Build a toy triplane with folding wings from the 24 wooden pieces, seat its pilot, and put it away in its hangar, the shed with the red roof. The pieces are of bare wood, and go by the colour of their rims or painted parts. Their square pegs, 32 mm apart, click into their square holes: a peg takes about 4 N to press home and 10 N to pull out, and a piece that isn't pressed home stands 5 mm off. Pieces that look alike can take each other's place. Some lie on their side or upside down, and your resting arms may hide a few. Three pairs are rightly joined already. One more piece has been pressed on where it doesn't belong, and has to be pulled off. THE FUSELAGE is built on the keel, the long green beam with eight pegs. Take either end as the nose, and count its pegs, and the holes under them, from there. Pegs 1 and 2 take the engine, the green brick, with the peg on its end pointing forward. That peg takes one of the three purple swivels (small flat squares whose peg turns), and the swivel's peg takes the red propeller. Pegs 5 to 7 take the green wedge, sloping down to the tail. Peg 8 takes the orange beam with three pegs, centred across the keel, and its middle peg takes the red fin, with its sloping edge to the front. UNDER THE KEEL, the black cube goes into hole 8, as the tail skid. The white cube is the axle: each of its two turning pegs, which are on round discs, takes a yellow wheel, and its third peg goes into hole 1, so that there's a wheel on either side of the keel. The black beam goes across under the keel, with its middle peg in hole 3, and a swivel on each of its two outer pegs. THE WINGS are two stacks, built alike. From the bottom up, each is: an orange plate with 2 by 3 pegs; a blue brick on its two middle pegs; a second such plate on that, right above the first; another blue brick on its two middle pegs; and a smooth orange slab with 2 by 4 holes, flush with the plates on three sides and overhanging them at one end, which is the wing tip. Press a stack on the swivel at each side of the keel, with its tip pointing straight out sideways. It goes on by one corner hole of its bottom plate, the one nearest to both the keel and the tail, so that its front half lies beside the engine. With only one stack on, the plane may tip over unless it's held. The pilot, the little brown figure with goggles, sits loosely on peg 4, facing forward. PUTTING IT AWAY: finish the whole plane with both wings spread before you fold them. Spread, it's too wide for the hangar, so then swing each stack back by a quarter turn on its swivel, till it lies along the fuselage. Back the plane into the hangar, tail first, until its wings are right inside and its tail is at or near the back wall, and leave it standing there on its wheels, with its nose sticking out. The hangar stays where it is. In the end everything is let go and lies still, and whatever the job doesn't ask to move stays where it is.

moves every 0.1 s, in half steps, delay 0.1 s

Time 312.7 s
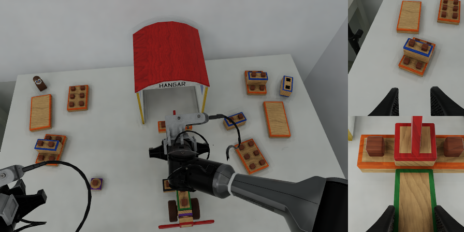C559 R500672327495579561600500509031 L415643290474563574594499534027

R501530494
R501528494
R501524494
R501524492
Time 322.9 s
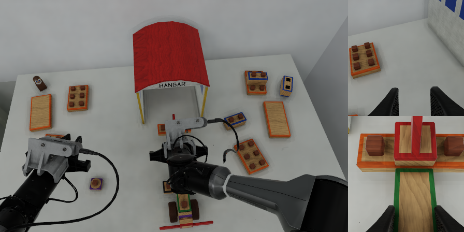C559 R500677328494578562600500510031 L437658324521542588597501477027

L576510488500530478500
L559506490500524482500
L564506483498526480500
L571506477496528477500
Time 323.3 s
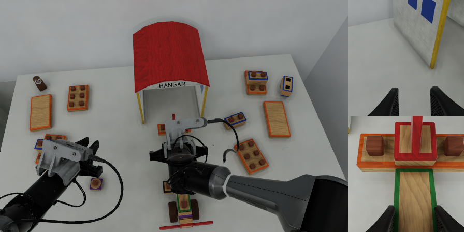C559 R500677328494578562600500510031 L447662323537541583593491464027

L556502482498522482500
L555500478498520482500
L551498477496520481500
L551500475496520479500
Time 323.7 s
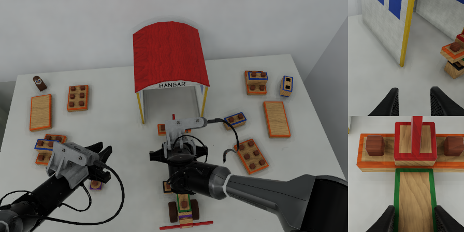C559 R500677328494578562600500510031 L455664320551539577586481453027

L538496480498514484500
L532494481499512486500
L530492483499510488500
L528492483497510488500
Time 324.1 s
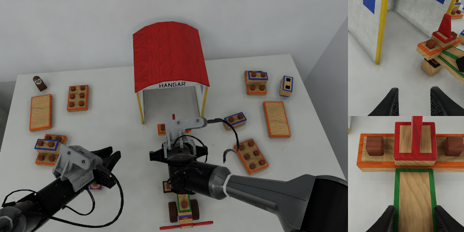C559 R500677328494578562600500510031 L461665317559537571580473447027

L526492483497510490500
L524492484499510490500
L524492484499510490500
L524492484499508490500
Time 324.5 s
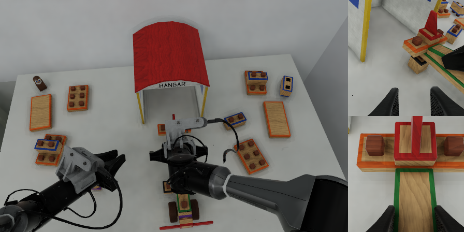C559 R500677328494578562600500510031 L464666315565536567576469444027

L522490486499506490500
L515490490501504492500
L511490493501502494500
L509490493
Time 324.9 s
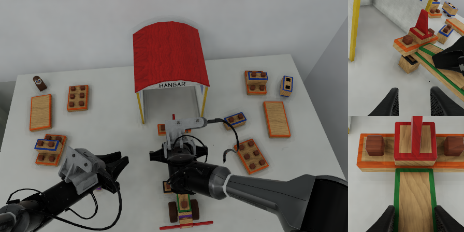C559 R500677328494578562600500510031 L466666314568535565574466442027

L509490495
L509490495
L506490497
L502490498
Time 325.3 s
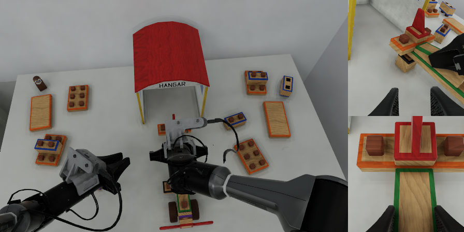C559 R500677328494578562600500510031 L467666313568535564573464441027

L500490500
L500492502
L498496502
hold
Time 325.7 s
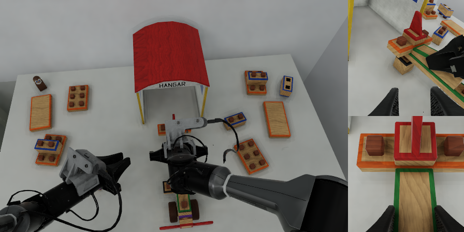C559 R500677328494578562600500510031 L467665313569534564573464441027

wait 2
R499490506502500502490
R497480510506500503490
R499478506502498502490
R500478502
R502478500498498502490
R502476498496500502490
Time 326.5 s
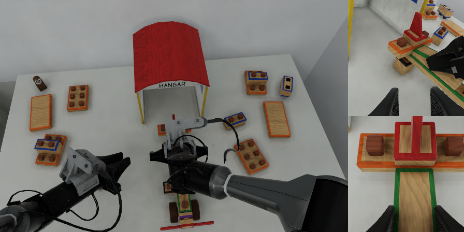C559 R500678327494579561599500510031 L467665313569534564573464441027

R502474504
R501470510
R499470512
R499470512506500503490
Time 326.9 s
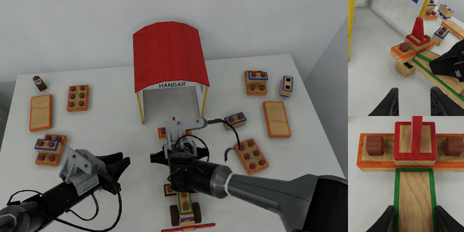C559 R500678326494581558599500511031 L467665313569534565573464441027

R499470512506502503490
R499472510506502503490
R499476510506500503490
R495480510506498505490
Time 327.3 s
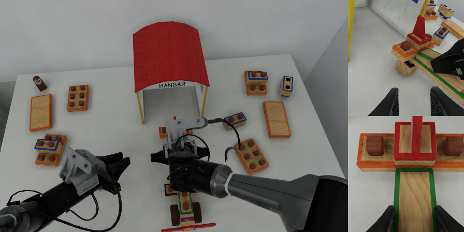C559 R501677326495581558600499510031 L467665313569534565573464441027

R495484508
R493490505
R494494503
R494498501
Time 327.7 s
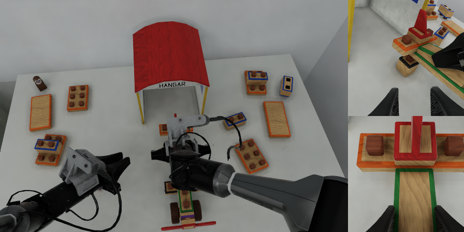C559 R501675327494580559600500510031 L467665313569534565573464441027

R496500500
hold
hold
hold
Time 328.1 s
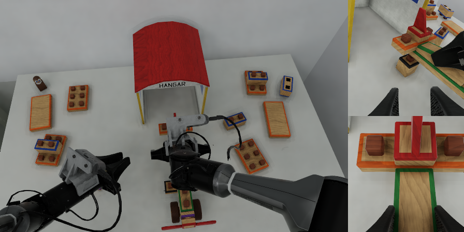C559 R501675327494580560599500510031 L467665313569534565573464441027

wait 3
R503504494498502498490
R505506490498504498490
R503510490
R503512492
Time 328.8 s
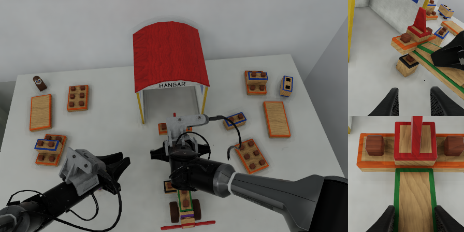C559 R500675327493580560600501510031 L467665313569534565573464441027

R505512494
R507512495
R507512495
R507512495
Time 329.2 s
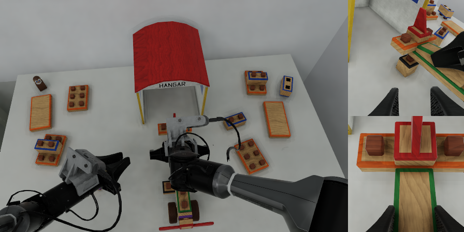C559 R500675327493580560600502509031 L467665313569534565573464441027

R507512495
R506510497
R504508498
R504506498
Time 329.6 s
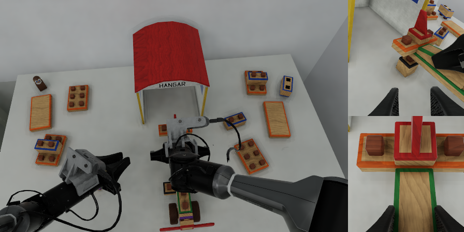C559 R500675326494580560600501509031 L467665313569534565573464441027

R504506498
R502504500
hold
hold
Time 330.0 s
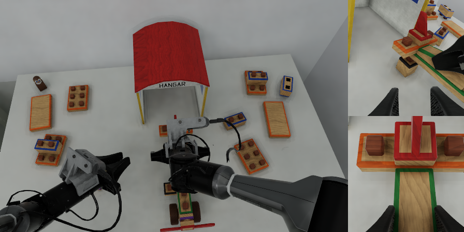C559 R501676326494580559600501509031 L467665313569534565573464441027

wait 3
R498498500
R496500500
hold
R498502500
hold
hold
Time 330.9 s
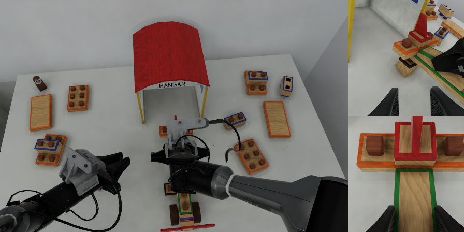C559 R501677326495580559600500509031 L467665313569534565573464441027

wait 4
R496500500
R496500500
R496502500
hold
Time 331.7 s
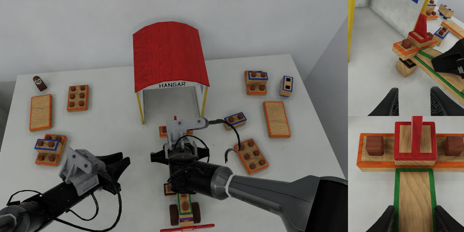C559 R501677326495580559600500509031 L467665313569534565573464441027

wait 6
R500500500
R502502500
R502504500
R500504500
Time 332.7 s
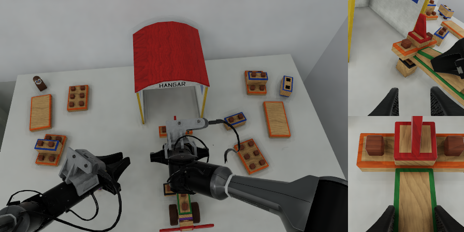C559 R501677326495580559600500508031 L467665313569534565573464441027

R502506500
R502506500
R502506498
R502506498
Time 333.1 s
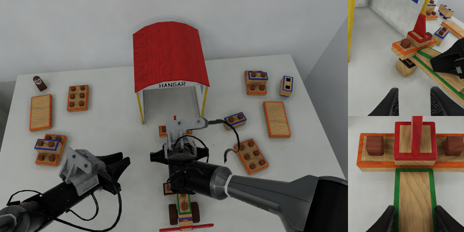C559 R500677326495580560600500508031 L467665313569534565573464441027

R504506498
R504504498
R502504498
R504504496
R504504498
R504504498
R502504498
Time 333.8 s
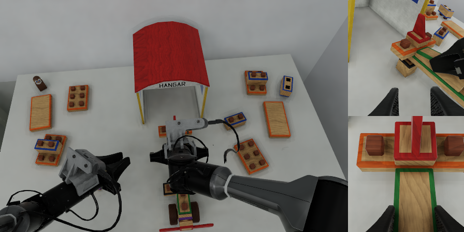C559 R500677326495580560600500509031 L467665313569534565573464441027

R502504496
R502504496
R502504498
R502504498
R502502498
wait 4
R500502498
R500502496
R500502496
R500502496
R500500496
R502500496
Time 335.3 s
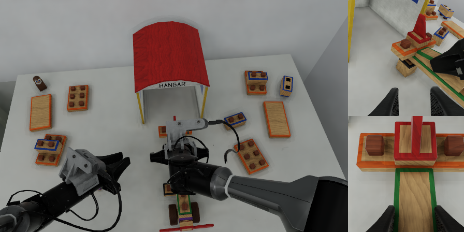C559 R500677326494580560600500509031 L467665313569534565573464441027

R500500498
R496492504
R495492506
R495492506
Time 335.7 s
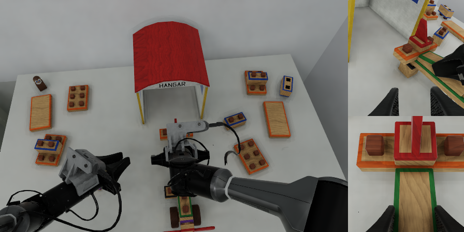C559 R501678325495581559600500508031 L467665313569534565573464441027

R496492504
R496492504
R496492504
R498494504
R498494504
R498494504
R498494504
R498496502
R498496502
R498496502
R498496502
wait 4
R504512498498500500490
R506526497496502498490
R509530495494502497490
R511534495494502495490
R513536493493502493490
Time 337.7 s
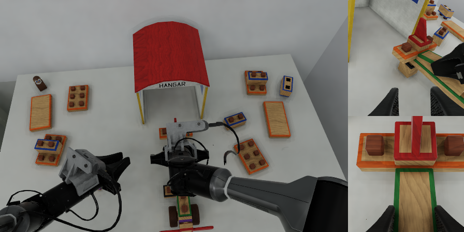C559 R501678325495580559600501508031 L467665313569534565573464441027

R517540494493502493490
R517538496493502493490
R516536498493502493490
R520538498495502491490
R520536500495502491490
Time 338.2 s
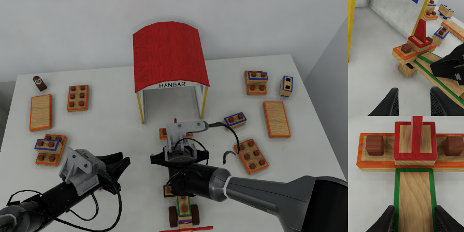C559 R501679325495581559600500508031 L467665313569534565573464441027

R520536500495502493490
R520536500493502493490
R520538500493504493490
R520538498493504493490
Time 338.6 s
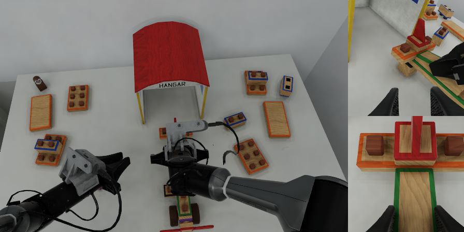C559 R501679326495580559600500508031 L467665313569534565573464441027

R521536496493504493490
R521534496493504493490
R521534496493502493490
R521534496495502493490
R515526494494502495490
R509520491494502497490
R505512492496500500490
R501504492
R501502492498500502490
R499498494
R499498494
R501498494
R500498496
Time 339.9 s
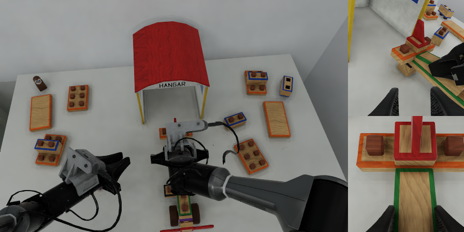C559 R501680326495580559600500508031 L467665313569534565573464441027

R500498496
R500500496
R500498496
hold
hold
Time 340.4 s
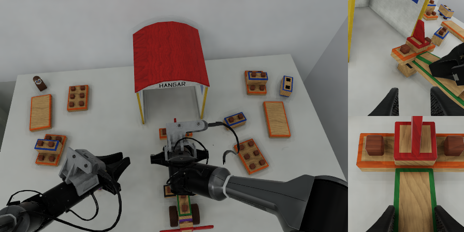C559 R501680325495581559600500508031 L467665313569534565573464441027

hold
hold
hold
R502500500502500500514
R502500500502500500512
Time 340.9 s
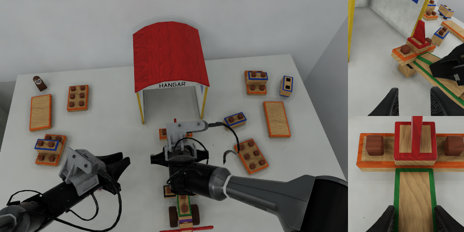C559 R501679325495581558600500508032 L467665313569534565573464441027

R502500500502500500510
R502508498
R502512498
R502512498
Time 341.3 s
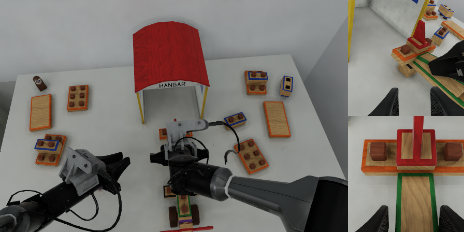C559 R500678326494580560600502508042 L467665313569534565573464441027

R504512498
R504512498
R502510498
R500508498
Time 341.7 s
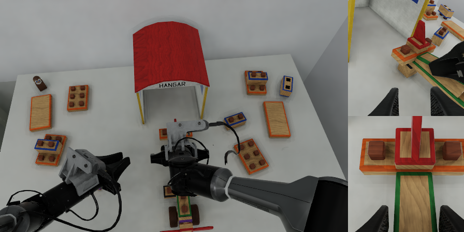C559 R501678325494580560600501508042 L467665313569534565573464441027

R500504500
hold
hold
hold
L482510516501490512534
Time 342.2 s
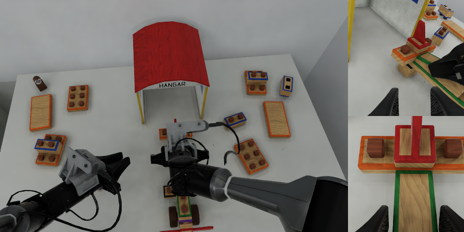C559 R501679325494580559600501508042 L467665313569534565573464441027

L464520532499480524534
L449528541496472534520
L445530545494470538500
R506476485 L441528540492470537500
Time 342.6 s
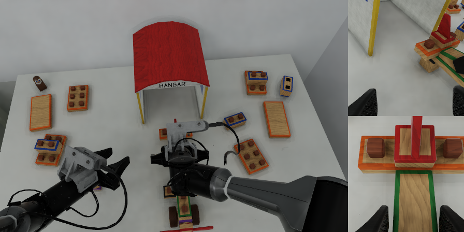C559 R501679325494580559600501508042 L461668317557542571582472450060

R511454469 L438526536490470537500
R536438468496498500500 L439524526488472535500
R557432474492496497500 L440522520485472533500
R552452485492498497500 L456514514489480525500
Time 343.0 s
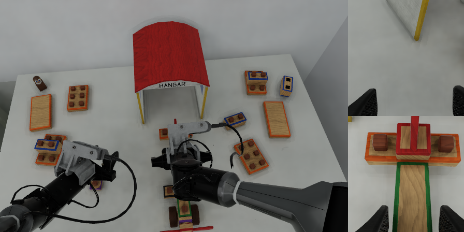C559 R502673321493581558599501511042 L452673321536556575593485467060

R563464495492496495500 L463512506488484521500
R573468496492494497500 L466512500486484521500
R577468498490492497500 L468512499484484520500
R577468494492490499500 L469512491480484520500
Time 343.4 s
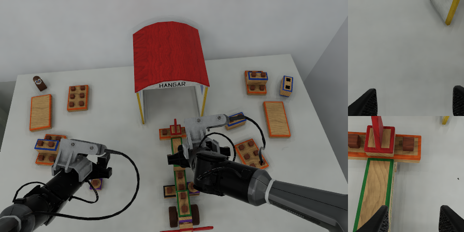C559 R513666320493583555599500513042 L445676321521565573597493478060

R577468490492488501500 L470514483476486518500
R570472489494488501500 L474512481476488516500
R564474487498484504500 L479514472472488515500
R564474483499482506500 L484516464468486513500
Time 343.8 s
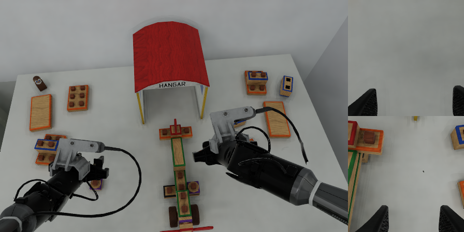C559 R527660318491586551598499519042 L441679318510574566599499487060

R550478485499484508500 L485514466473488511500
R548478483503482510500 L493514455467490507500
R548476481507482511500 L498514445463492506500
R534482485507484511500 L503512452467496505500
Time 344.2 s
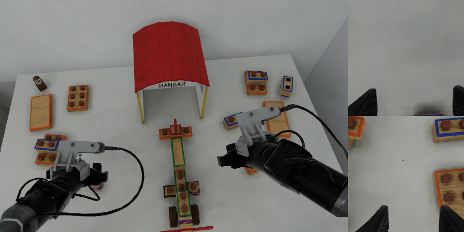C559 R539656315486586550596500527042 L439681313502583555600500496060

R526482487509486509500 L511510449468500503500
R519484488511486511500 L514508447468502503500
R519484490513486511500 L516506447468504501500
R508488497511490511500 L511506455474504501500
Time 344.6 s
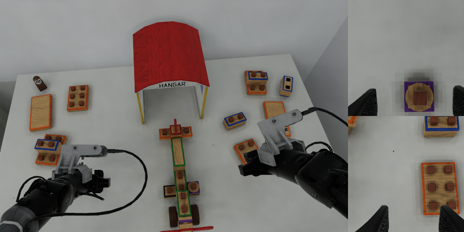C559 R547654310481584551594501534042 L441682306502591542600498499060

R502488500511492509500 L505506468481504504500
R498488504511492509500 L500504480487506505500
R498488504511494509500 L497504486489504505500
R495488506511494511500 L497504488489506505500
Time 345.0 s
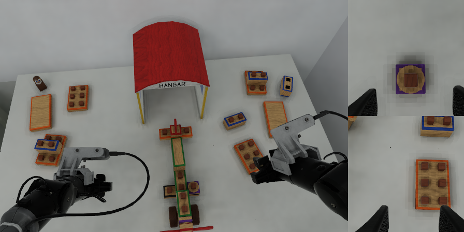C559 R551652308478581554592499539042 L443682303503593537600497499060

R493490507511496511500 L495504487489504505500
R493488507511496511500 L495504485489506507500
R493488509511496511500 L495504487491504505500
R491488511509496511500 L497504492494504503500
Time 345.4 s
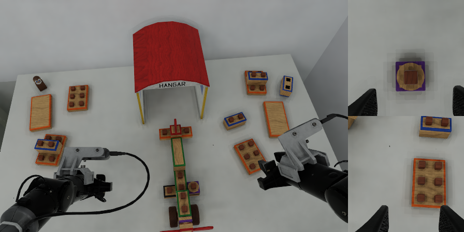C559 R553652306476579556591498542042 L443682302503594535600498498060

R484490514507498511500 L498502496
R482492518507500511500
R480492520505502511500
R480492520505502511500
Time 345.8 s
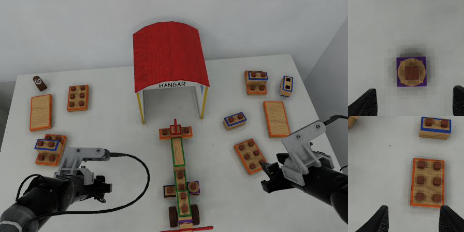C559 R554651305475578557590498543042 L443682301502594533600499497060

R482492520505502511500
R484494516503500510500
R487498513501500506500
R491500507
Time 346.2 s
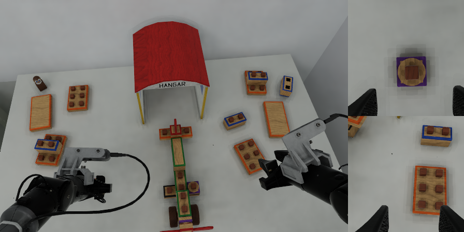C559 R552651307472576558590500543042 L443682301502594533600499497060

R498498504
hold
hold
hold
